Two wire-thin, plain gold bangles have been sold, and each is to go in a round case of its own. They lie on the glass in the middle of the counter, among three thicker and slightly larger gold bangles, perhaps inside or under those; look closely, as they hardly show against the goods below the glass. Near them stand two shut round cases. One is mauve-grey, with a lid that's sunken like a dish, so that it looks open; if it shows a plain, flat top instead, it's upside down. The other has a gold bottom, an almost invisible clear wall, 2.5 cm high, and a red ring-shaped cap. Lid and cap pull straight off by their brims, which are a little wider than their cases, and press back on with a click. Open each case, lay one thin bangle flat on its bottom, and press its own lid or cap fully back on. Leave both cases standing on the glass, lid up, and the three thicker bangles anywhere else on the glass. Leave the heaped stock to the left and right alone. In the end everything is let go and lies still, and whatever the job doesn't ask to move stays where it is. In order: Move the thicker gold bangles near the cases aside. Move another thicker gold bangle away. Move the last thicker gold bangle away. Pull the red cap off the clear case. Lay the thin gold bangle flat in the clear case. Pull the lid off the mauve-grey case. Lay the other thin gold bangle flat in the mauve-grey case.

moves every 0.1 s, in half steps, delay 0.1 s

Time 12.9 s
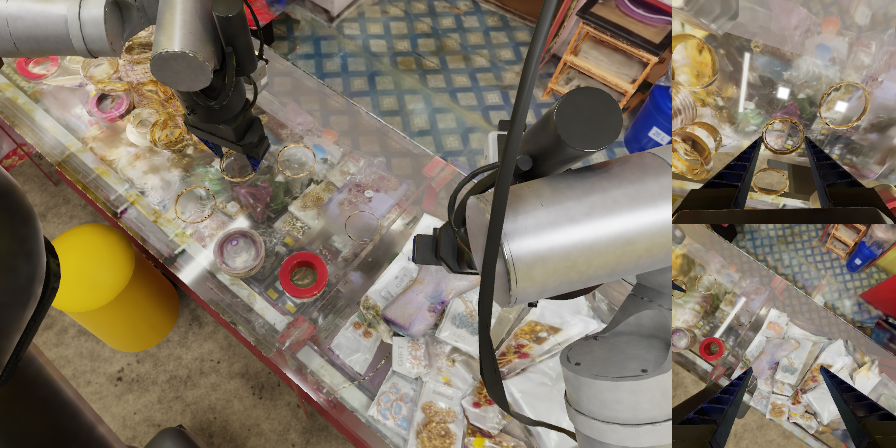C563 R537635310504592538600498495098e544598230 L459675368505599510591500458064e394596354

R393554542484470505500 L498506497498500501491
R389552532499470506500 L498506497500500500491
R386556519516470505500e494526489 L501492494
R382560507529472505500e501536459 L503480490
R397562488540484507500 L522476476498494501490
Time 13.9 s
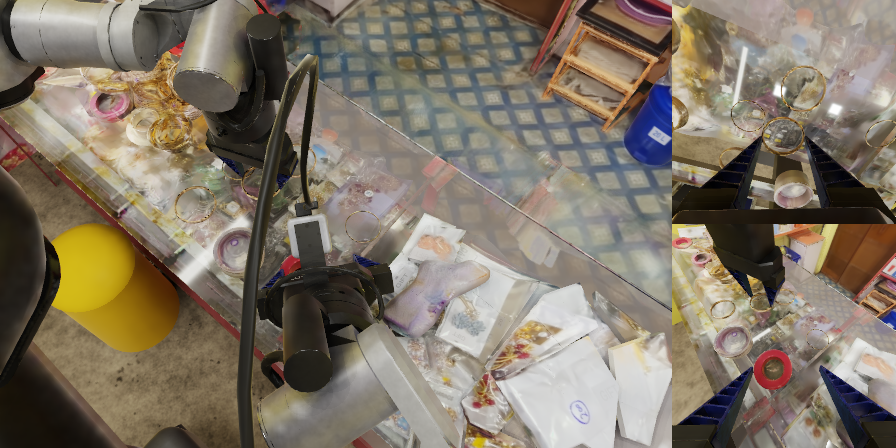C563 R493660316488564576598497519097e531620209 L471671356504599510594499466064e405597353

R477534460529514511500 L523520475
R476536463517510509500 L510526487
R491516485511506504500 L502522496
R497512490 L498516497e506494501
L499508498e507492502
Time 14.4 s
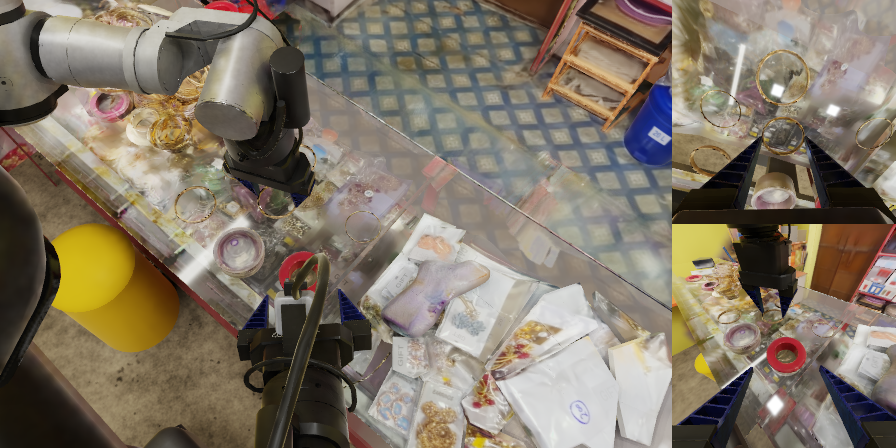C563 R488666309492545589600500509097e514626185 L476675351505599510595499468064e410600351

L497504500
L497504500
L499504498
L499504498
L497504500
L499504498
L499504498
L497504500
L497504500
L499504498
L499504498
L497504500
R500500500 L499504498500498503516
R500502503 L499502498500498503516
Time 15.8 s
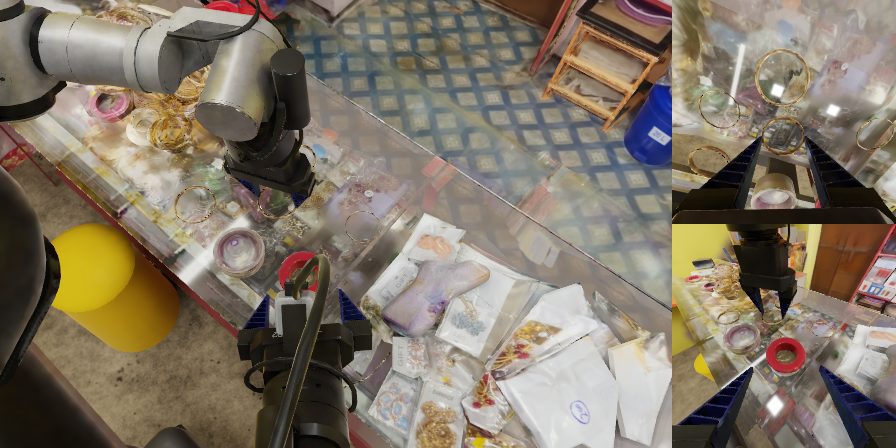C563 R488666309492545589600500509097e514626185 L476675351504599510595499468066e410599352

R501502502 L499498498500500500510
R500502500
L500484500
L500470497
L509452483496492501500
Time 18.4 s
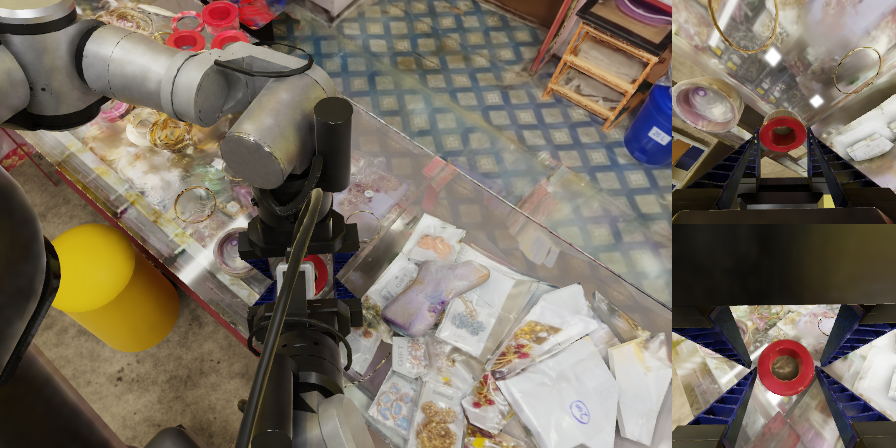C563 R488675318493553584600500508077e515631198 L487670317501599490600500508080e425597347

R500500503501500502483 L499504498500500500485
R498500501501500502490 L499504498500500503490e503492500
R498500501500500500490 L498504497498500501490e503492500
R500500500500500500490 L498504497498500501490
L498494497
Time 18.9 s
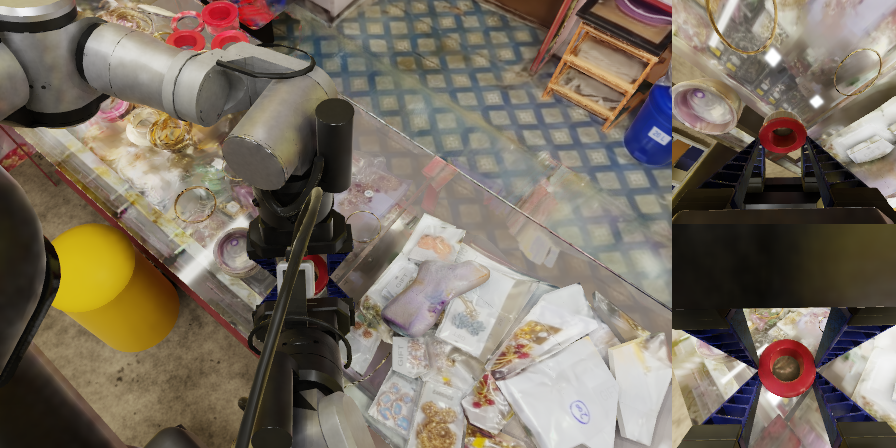C563 R488675318493553584600500508064e514632198 L488670317501599490600499508069e426596347

L498486497
L499470496
L501458494
L502456499
L502458503
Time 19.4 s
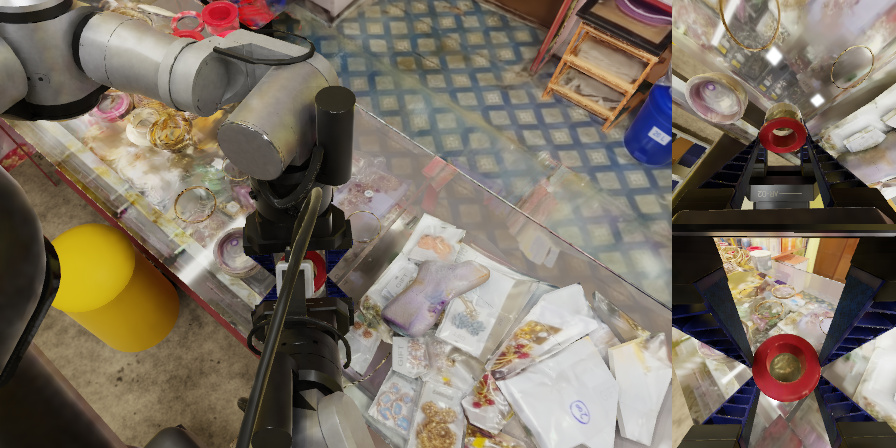C563 R487675318493553584600500509064e514632198 L487664316500599489600501508069e426594348

R502500499500500500525 L498472517
R500498497500500500525 L493484528
R500498497500500500516 L469492539
R499496498 L450496543e444482525
R500480493 L429498552e424480528
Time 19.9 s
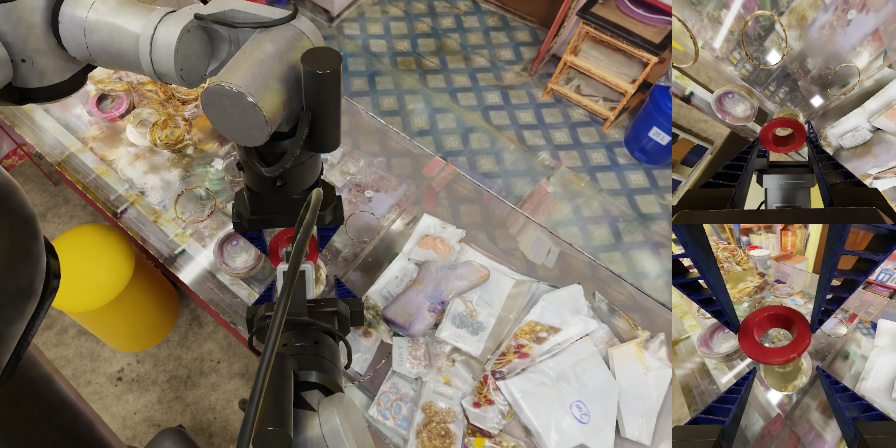C563 R488675318493553584600500508087e515631198 L483659323501599489600500508069e420590351

R499466488 L418498558
R502450496496500501500 L415498560
R506440501488500501500 L418496558
R515440523480498497491 L431502551
R522456539470498498491 L440508543
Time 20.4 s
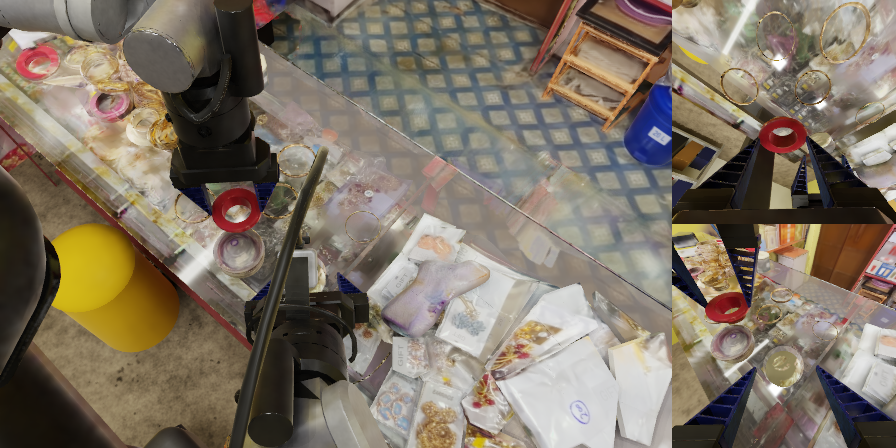C563 R489666316493561579600501508085e520629204 L462659338501599490600500508069e399585356

R527470555466500496475 L458512530
R532486558461500495479 L471514522
R532492558459500496468 L487508510
R535494559458500494478 L496500505
R533502556458500494472
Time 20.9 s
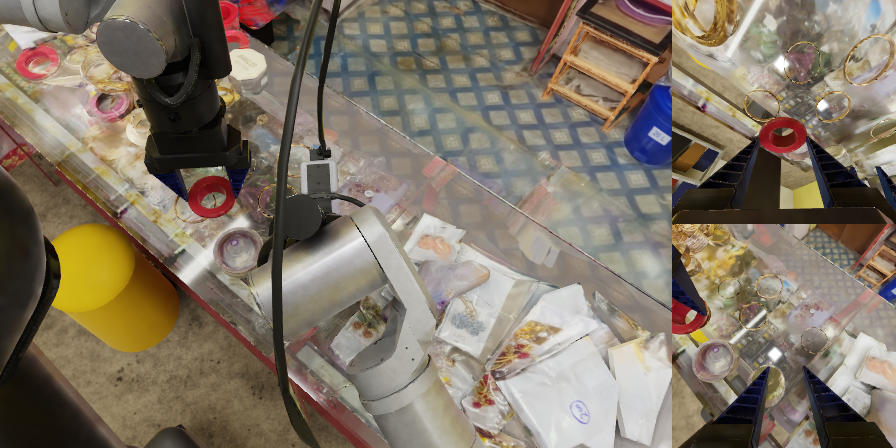C563 R496663328495586552600501509044e527620239 L454662344500599489600501508069e390584356

R533508556459502496482
R526520541469502496489
R521528527480502497500e485454552
R507522510490500500500e498472524
R506504505
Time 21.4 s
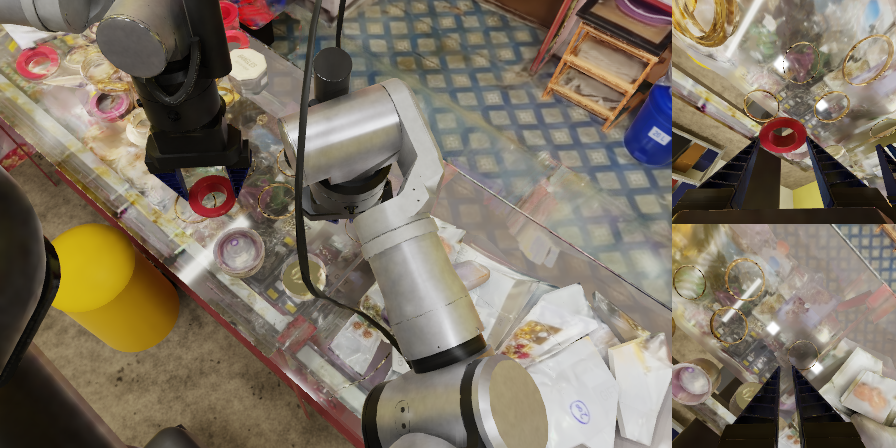C563 R502667337497596526600501509019e522607262 L454662344501599489600500508069e390584356

hold
hold
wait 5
R498516501
R500530503
R498538501
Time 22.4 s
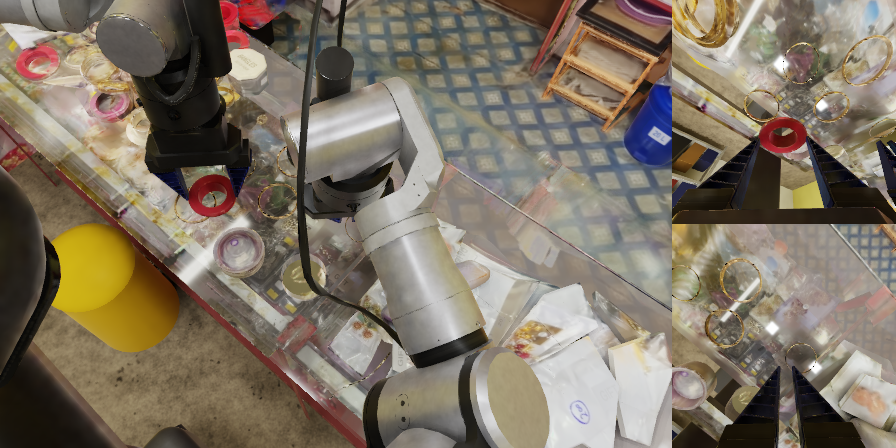C563 R503669338497596526600500509019e522606263 L454662344501599489600500508069e390584356

R497536502
R497524500e500496503
R499516498e504492502
R503508500
R500508500
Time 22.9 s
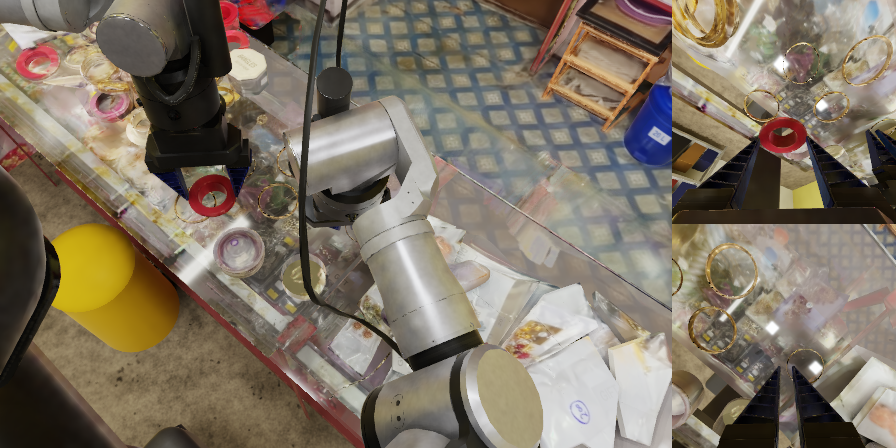C563 R503676339497597526600501509019e521607263 L454662344501599489600500508069e390584356

R500506500
R499506498
R499504498500502500481
R499504498500502500481
R496504498498500501494
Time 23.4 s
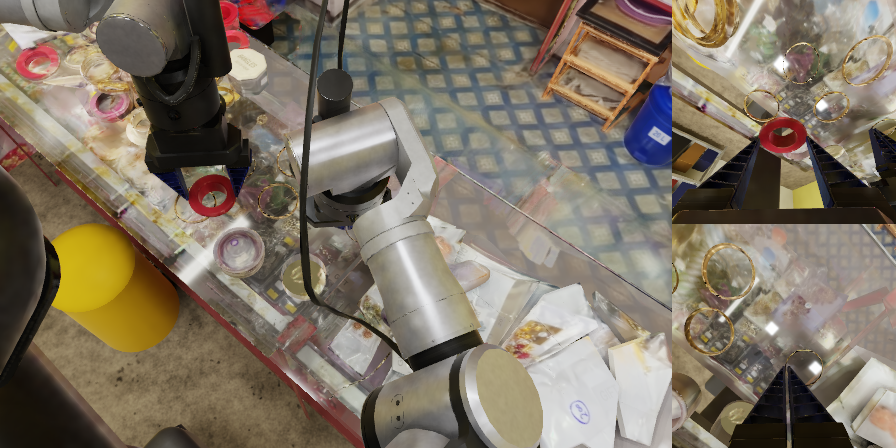C563 R503676339498596526600500508004e521607263 L454662344501599489600500508069e390584356

R496504498e502494503
R498504497
R502504496
R502492496
R502480496
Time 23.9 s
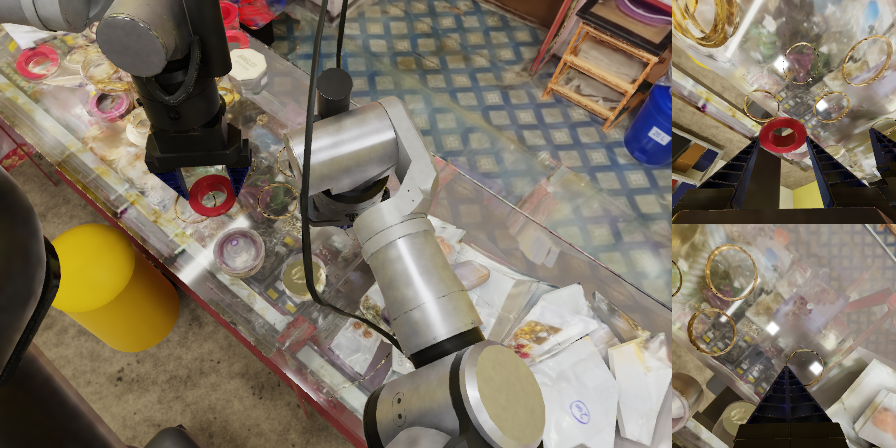C563 R502676339497597526600501509001e522606263 L454662344501599489600500508069e390584356

R500472500
R500468503
R501480502
R500490503
R498496501
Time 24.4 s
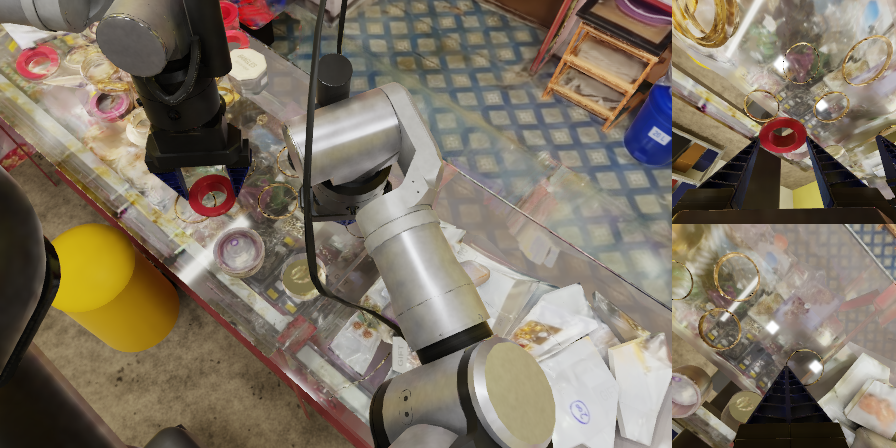C563 R503671339497597525600501509001e523605263 L454662344501599489600500508069e390584356

hold
hold
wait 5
R491494492500504503499
R481488482500506507499
R469484466501510514499
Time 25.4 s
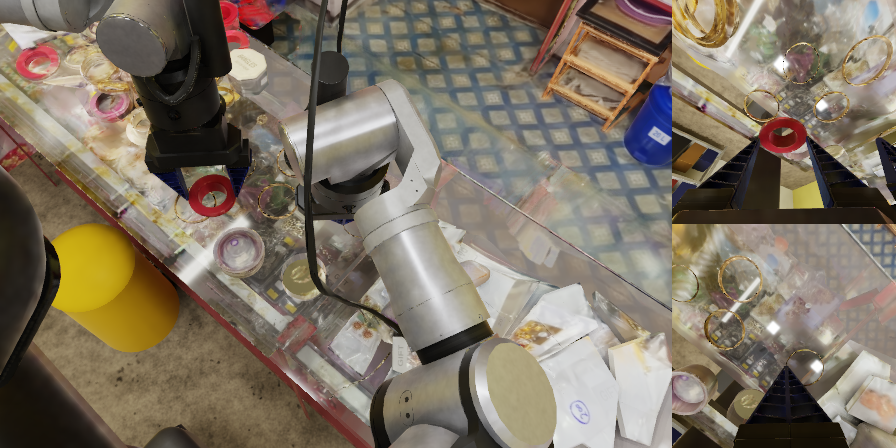C563 R501670338496597526600502507001e523605262 L454662344501599489600500508069e390584356

R462480456502516519499
R450472448500518523499
R441466439501520527499e527514454
R445474444503518523499e527514454
R452484451502514519499
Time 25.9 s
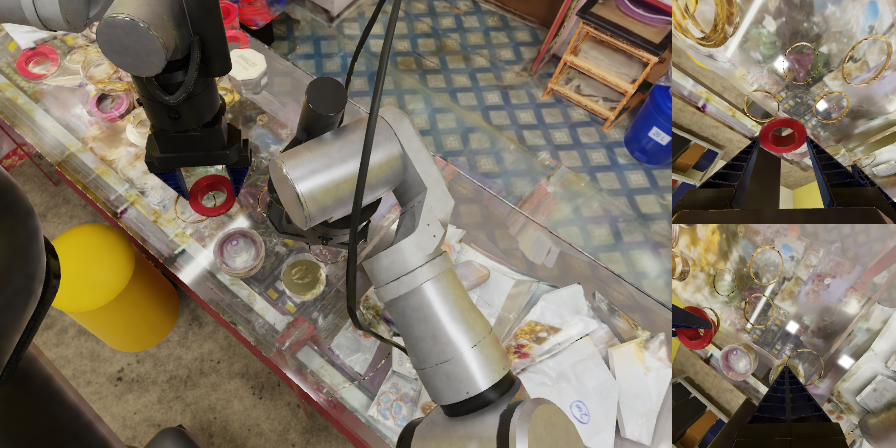C563 R489662325482594528597522490001e528609254 L454662344501599489600500508069e390584356

R462502464501510514499
R479516476500506510499
R490514487501504504499
R499506496e507496492
Re508492497
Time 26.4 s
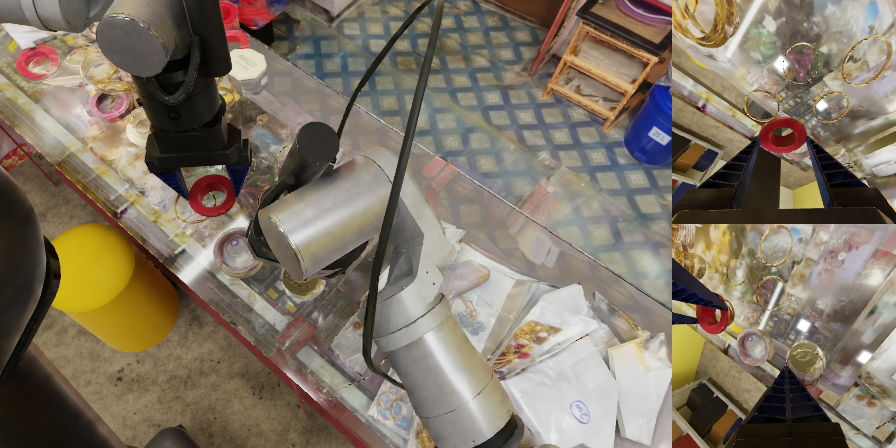C563 R482663319475592531594531483001e530613247 L454662344501599489600500508069e390584356

hold
hold
hold
R500514500
R500528500
R502536499
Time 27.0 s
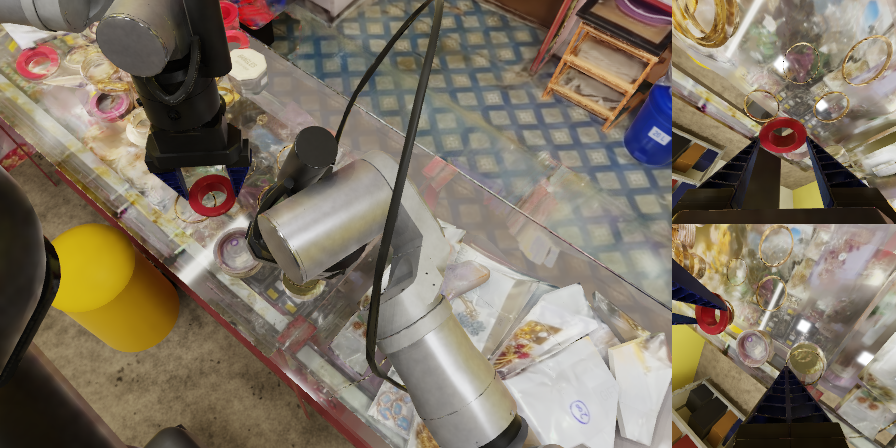C563 R482664319475592531594531483001e530613246 L454662344501599489600500508069e390584356

R500536500
R500530500
R499526498
R499518498
R499512498
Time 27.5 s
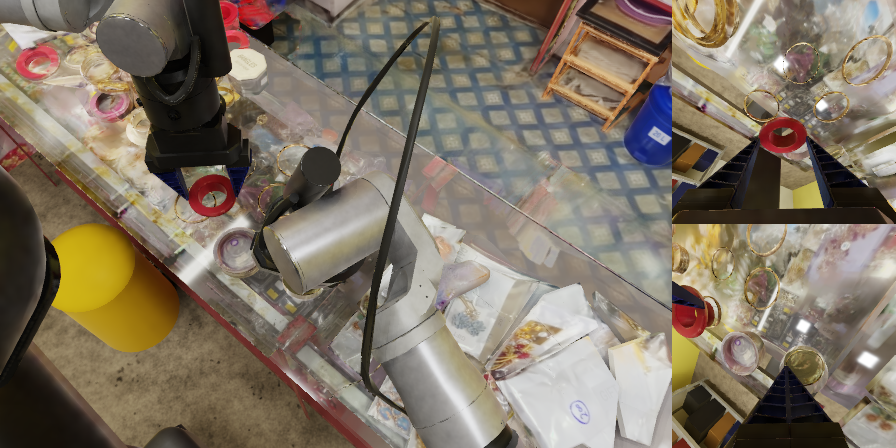C563 R482671319475592531594531483001e529615245 L454662344501599489600500508069e390584356

R500508500
R499508498
R502506499498500501514
R503506498498500501508
R503504498
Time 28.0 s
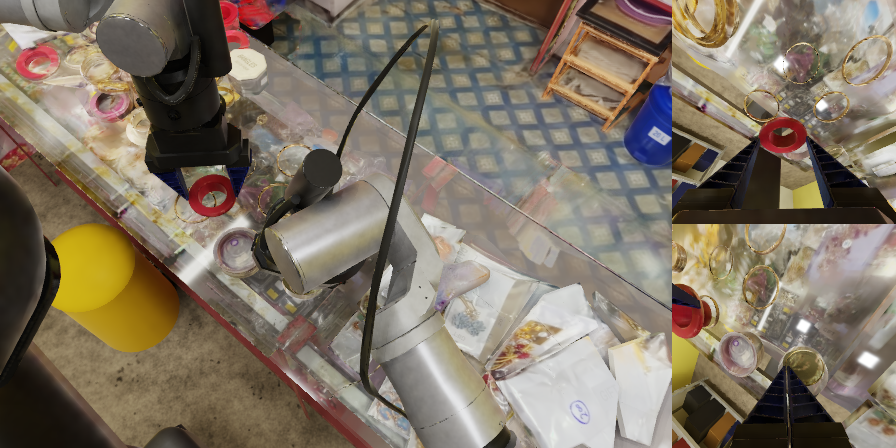C563 R482672319475592531594531483007e529615245 L454662344501599489600500508069e390584356

R504502499
R508484497 L511498489
R510468497 L523496480
R528450484499504496507 L542492463
R542440470498508491507 L553488451
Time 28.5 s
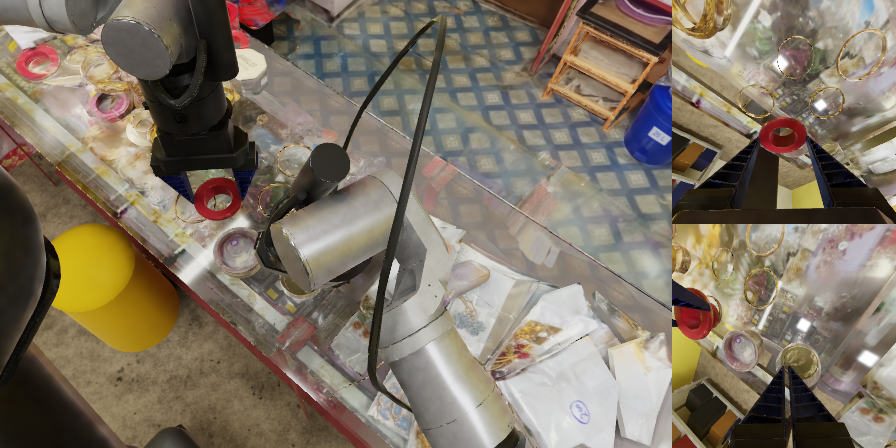C563 R484668318475592530593531482009e531613244 L457661341501599489600500509069e394585356

R557438456497510487515 L568484440
R564438449497512482512 L573482437
R569440445497514482517e548434471 L576482434
R566438444497512482511e550424467 L575482437
R567440443495512481516 L567484443
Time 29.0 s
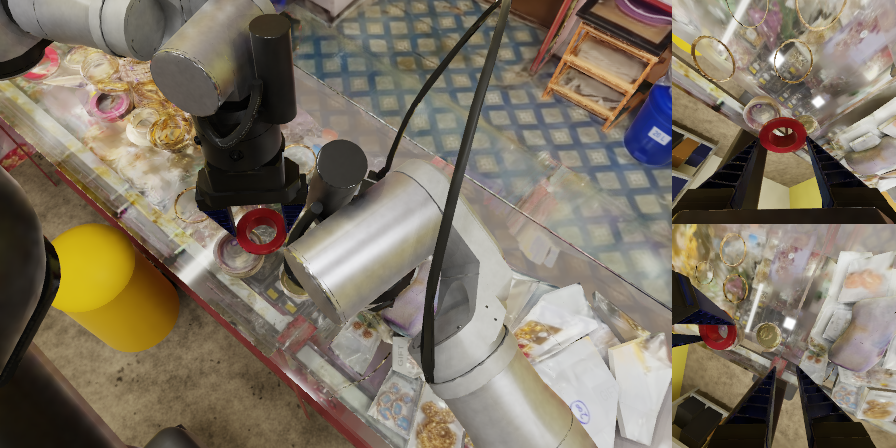C563 R500653304491596528594518470033e541602237 L476656325501599489600500509069e413587354

R567440443497512482512 L559486449
R564444449498512484515e530428460 L544492462
R557448453496512485510e525422461 L532494473
R542462466499508488509 L516498488
R531474474498506491505 L505500496
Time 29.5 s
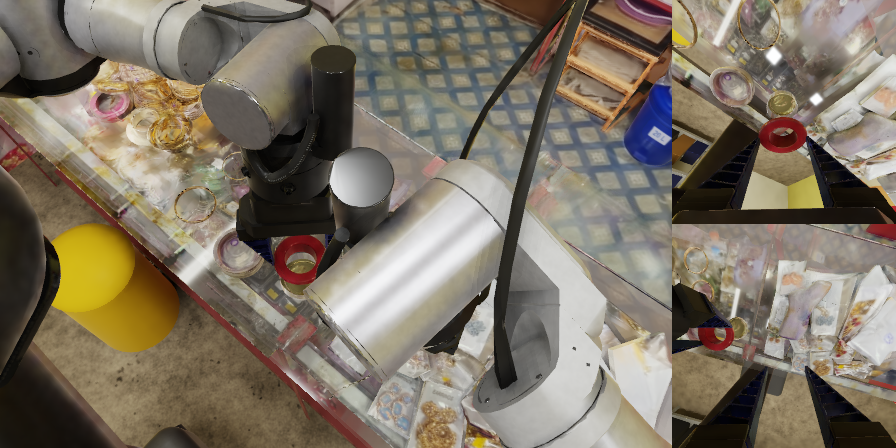C563 R516639291507597524591503459056e548585228 L488653315501599489600500508069e427586349

R515486486e505468486 Le500484503
R504494499e504476495 Le500484503
hold
hold
hold
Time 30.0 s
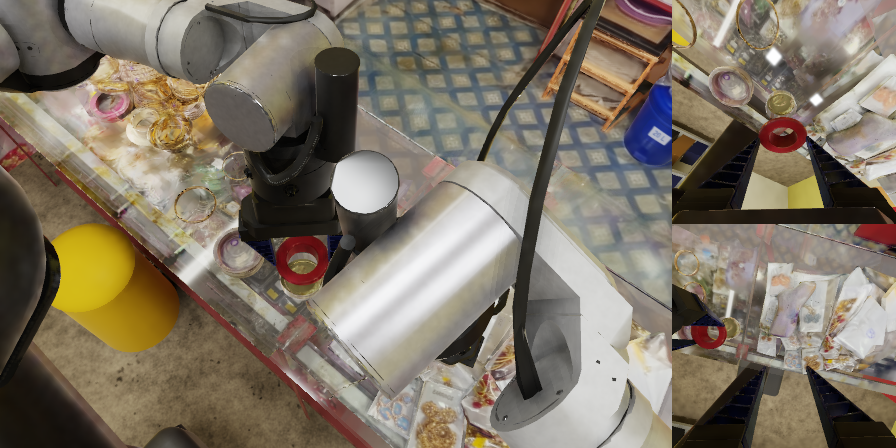C563 R519637288511597523591500458059e549580225 L488653315501599490600500508069e428585349

hold
hold
hold
hold
hold
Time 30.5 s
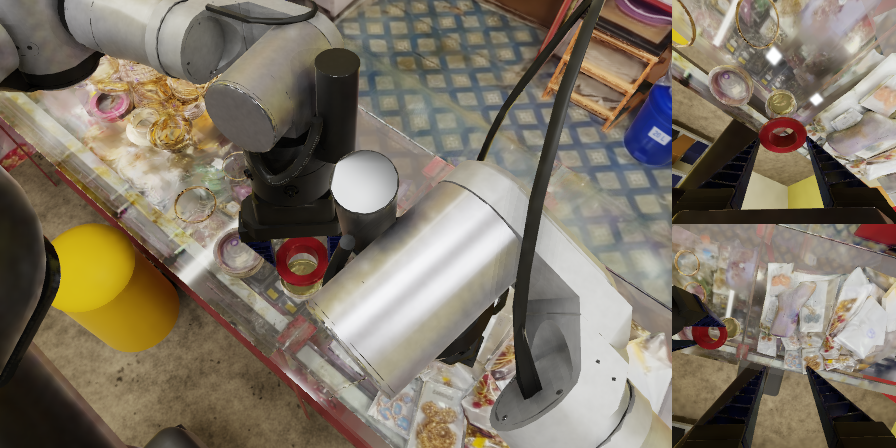C563 R519637288511597523591500458059e549580226 L488653315501599489600500508069e428585349

hold
L496516505
L495530509
L490544513
L490550513
L490550507
L496546501
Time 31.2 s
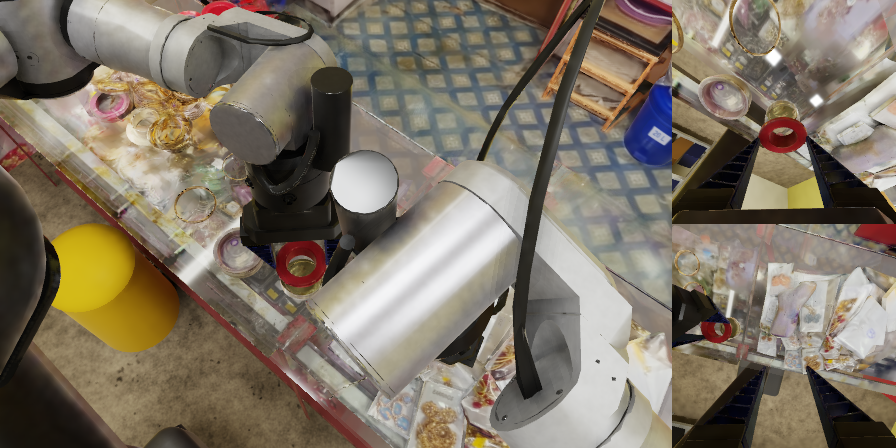C563 R519637288511597523591500458059e549580226 L487662318501599490600500509069e426588350

L499536498
L498530497
L500520497
L499516496
L499514498
